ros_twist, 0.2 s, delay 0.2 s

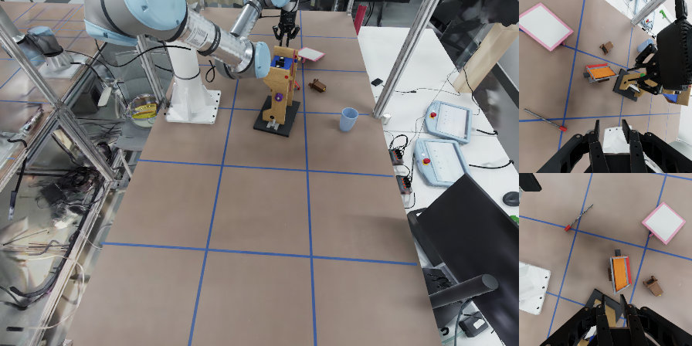R 465 201 264, -7 0 -100, 96 27 -6, 32. L 330 318 344, 8 -45 -89, 15 -88 45, 47. Camera 414 -1141 1008, -3 58 -82, 100 6 0

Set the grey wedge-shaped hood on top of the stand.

right_twist: {linear: {x: -0.005, y: -0.004, z: -0.074}, angular: {x: 0.01, y: 0.00, z: 0.00}}
right_gripper: {position: 0.032}
left_twist: {linear: {x: 0.000, y: 0.000, z: 0.000}, angular: {x: 0.01, y: 0.00, z: -0.01}}
left_gripper: {position: 0.047}
